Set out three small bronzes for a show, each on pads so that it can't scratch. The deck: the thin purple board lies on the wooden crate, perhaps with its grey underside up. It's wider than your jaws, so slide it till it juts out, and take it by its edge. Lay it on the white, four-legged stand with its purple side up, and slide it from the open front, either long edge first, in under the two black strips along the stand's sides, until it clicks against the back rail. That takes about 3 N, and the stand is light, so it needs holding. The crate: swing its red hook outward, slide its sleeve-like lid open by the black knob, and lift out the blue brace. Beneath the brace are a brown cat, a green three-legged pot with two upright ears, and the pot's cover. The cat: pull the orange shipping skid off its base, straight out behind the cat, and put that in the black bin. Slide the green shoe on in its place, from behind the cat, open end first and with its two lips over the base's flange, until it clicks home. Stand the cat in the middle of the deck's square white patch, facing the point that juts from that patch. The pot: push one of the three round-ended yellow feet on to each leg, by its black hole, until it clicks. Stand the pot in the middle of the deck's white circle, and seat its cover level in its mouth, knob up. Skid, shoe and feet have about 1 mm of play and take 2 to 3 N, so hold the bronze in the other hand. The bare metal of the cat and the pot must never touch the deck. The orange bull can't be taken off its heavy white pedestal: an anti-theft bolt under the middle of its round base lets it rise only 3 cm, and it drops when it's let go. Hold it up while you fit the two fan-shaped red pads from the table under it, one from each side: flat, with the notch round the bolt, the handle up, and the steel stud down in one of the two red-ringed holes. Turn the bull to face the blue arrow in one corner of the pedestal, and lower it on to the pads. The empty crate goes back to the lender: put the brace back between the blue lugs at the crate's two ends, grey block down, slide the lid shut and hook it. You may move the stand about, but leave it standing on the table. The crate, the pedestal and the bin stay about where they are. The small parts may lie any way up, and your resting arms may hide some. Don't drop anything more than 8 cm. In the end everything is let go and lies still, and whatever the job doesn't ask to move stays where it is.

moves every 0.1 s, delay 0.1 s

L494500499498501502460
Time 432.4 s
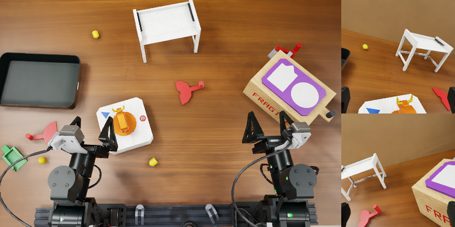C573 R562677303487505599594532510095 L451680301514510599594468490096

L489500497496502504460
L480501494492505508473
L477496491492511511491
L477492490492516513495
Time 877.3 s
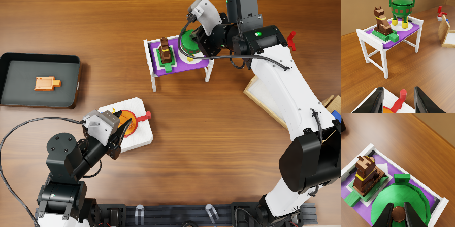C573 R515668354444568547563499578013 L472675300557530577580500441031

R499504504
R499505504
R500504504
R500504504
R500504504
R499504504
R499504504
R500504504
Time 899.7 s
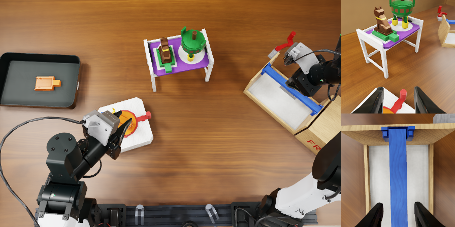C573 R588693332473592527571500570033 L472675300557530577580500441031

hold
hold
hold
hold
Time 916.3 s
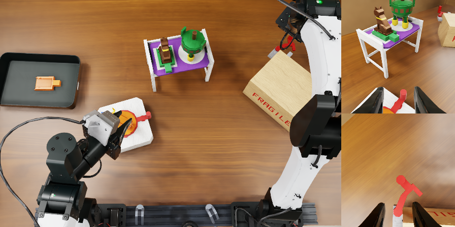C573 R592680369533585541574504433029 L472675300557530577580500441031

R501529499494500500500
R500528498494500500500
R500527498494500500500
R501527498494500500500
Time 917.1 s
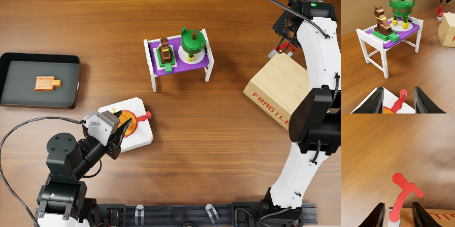C573 R592688368532587536574501433029 L472675300557530577580500441031

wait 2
R501503501
R502506503
R505514505
R507520507
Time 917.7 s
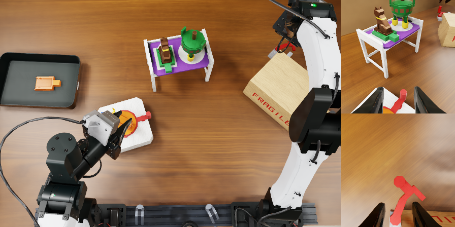C573 R592688370533587538574501433029 L472675300557530577580500441031

R508525506
R507525506
R505521506
R504518506
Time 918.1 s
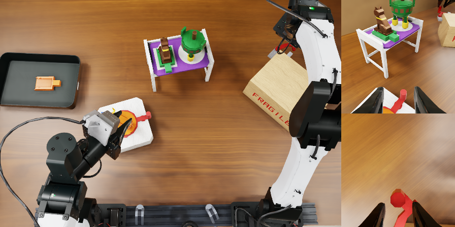C573 R595695372533587537574501432029 L472675300557530577580500441031

R502514504
R501510502
R500506501
R499503500
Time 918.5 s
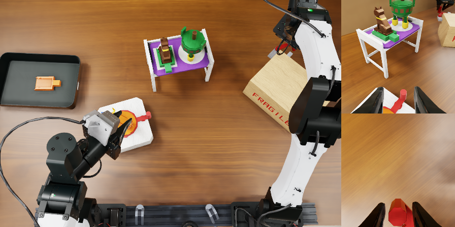C573 R597699374533587537574501433029 L472675300557530577580500441031

R503502496499504499496
R506502493499507498500
R503502490499512498500
R499502487499515499500
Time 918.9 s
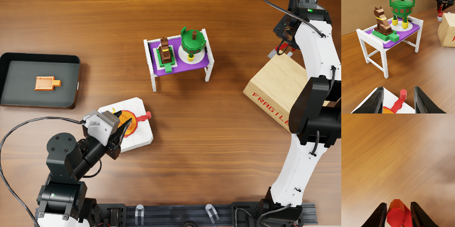C573 R597699373534587536572500431025 L472675300557530577580500441031

R499500483500519499500
R502499480500523499500
R500498478500524499500
R499495479502524498500
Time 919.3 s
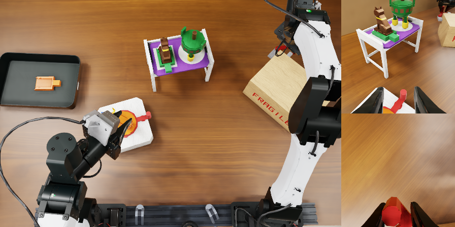C573 R599700369540587528559499419025 L472675300557530577580500441031

R496494482503521498500
R495494484502519498500
R494494486501514499500
R494493491502510499500
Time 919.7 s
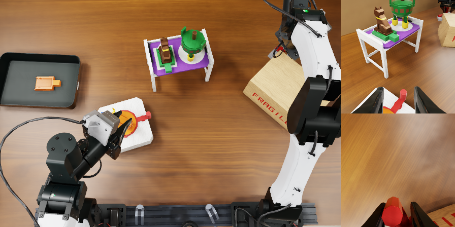C573 R600701363546587520542498409025 L472675300557530577580500441031

R496494494502506501500
R501494497502504501500
R501494497501503501500
R498494497
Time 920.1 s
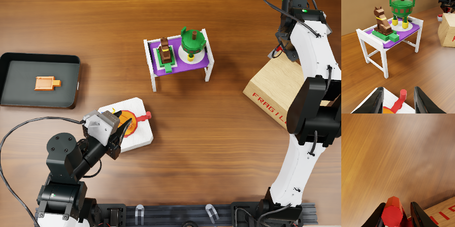C573 R600701362546587517538499407025 L472675300557530577580500441031

R497494498
R498494497
R490483501503501500500
R483471504505501501500
R484465500504501500500
R485462495502502500500
R490467498504501499500
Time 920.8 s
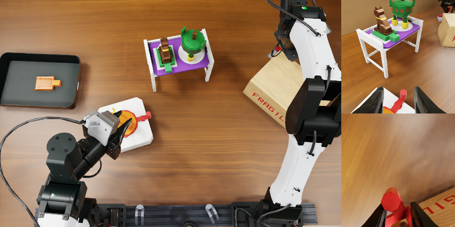C573 R597699360545588514536496407025 L472675300557530577580500441031

R494470505507501498500
R495474506507501498500
R495474506507500498500
R495474506507500498500
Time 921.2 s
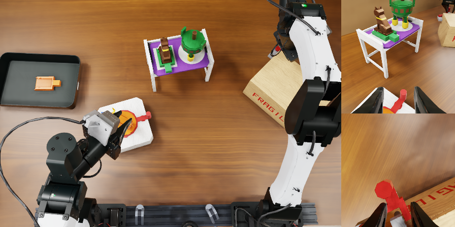C573 R597697358545589512535495407025 L472675300557530577580500441031

R496475505506500498500
R497477505506500498500
R500483503504500498500
R501493500
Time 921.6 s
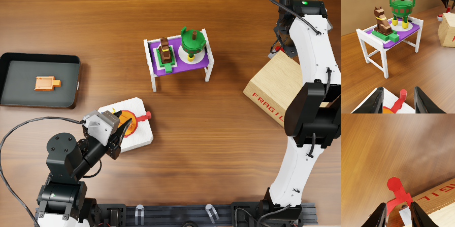C573 R595692360545587517536500407025 L472675300557530577580500441031

hold
R500503499
R500503500
R500503500
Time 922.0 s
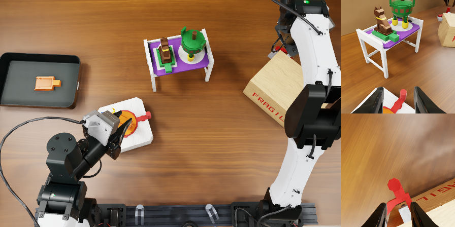C573 R596690360547587518535500406025 L472675300557530577580500441031

R500503500
R500503500
R500503500
R500503500
R500502500
R500502500
R500502500
R500502500
R499502500
R500502500
R500502500
R500502500
R500509501497500500524
R500515501494500501524
R500502502495500501512
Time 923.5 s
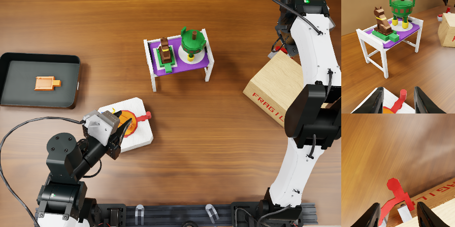C573 R596690360546587517535499406043 L472675300557530577580500441031

R500486502
R500461502503500500500
R500445503508500500500
R500462502506500500500
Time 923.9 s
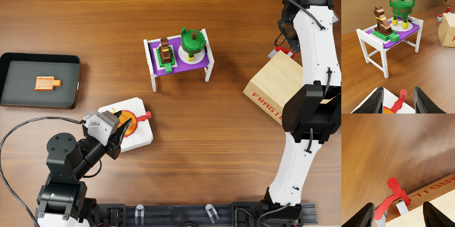C573 R596683360546588514535496407049 L472675300557530577580500441031

R500481503504500500500
hold
R499503500
R499503500
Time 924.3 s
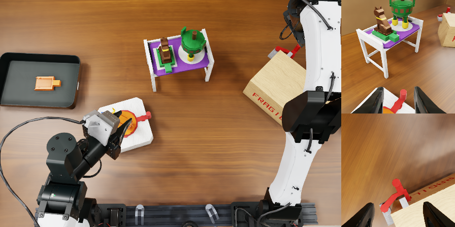C573 R596675360546587518535500406049 L472675300557530577580500441031

R499503500
R500503500
R500503500
R500503500
R500503500
R500503500
R500503500
R500503500
R500502500
R500502500
R500502500
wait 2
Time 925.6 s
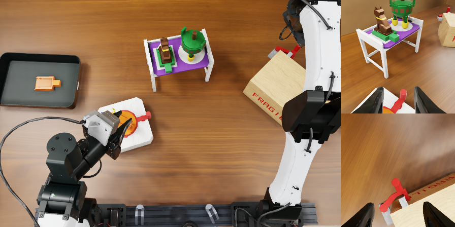C573 R596676360546587517535500406049 L472675300557530577580500441031

hold
hold
hold
hold
